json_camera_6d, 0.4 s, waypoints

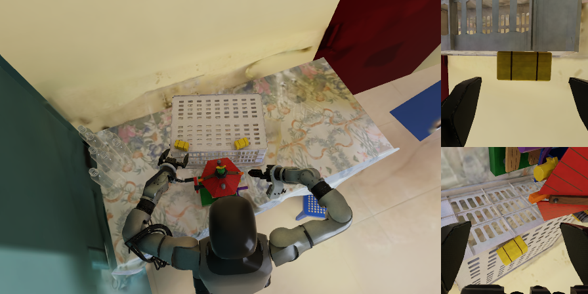R 146 99 997, -57 4 82, -82 -8 -57, 76. L -176 24 1055, 23 -62 75, -97 -23 11, 76. Camera 1163, 0 -43 -90
{"right": {"position": [0.146, 0.099, 0.997], "rotation": [-0.046, 0.996, -0.081, -0.820, -0.084, -0.566], "gripper": 0.076}, "left": {"position": [-0.176, 0.024, 1.055], "rotation": [-0.100, 0.752, 0.652, -0.967, -0.227, 0.114], "gripper": 0.076}}

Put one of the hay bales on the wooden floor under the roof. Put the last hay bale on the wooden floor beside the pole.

{"right": {"position": [0.150, 0.065, 0.998], "rotation": [-0.029, 0.996, 0.080, -0.873, 0.014, -0.488], "gripper": 0.076}, "left": {"position": [-0.175, 0.021, 1.053], "rotation": [-0.096, 0.750, 0.655, -0.969, -0.220, 0.110], "gripper": 0.076}}
